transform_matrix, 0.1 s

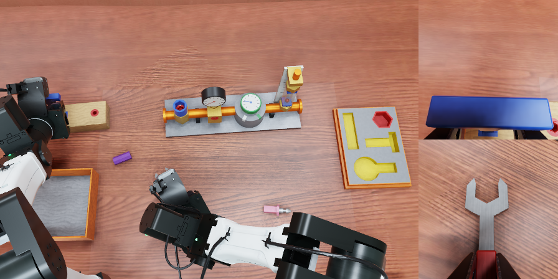R 221 128 18, 58 27 -77, 47 -88 5, 15. L 421 399 103, 78 6 -62, 7 -100 -1, 38. Camera 37 41 896, 35 1 -94, -3 -100 -2
right matrix: 0.667 0.473 0.576 0.221 0.394 -0.879 0.267 0.128 0.633 0.049 -0.773 0.018; gripper: 0.015
left matrix: 0.616 0.070 0.785 0.421 0.039 -0.997 0.059 0.399 0.787 -0.006 -0.617 0.103; gripper: 0.038

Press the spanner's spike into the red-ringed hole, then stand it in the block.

right matrix: 0.701 0.245 0.670 0.246 0.181 -0.970 0.165 0.111 0.690 0.005 -0.724 0.050; gripper: 0.000
left matrix: 0.617 0.070 0.784 0.410 0.046 -0.998 0.053 0.397 0.786 0.003 -0.619 0.110; gripper: 0.039
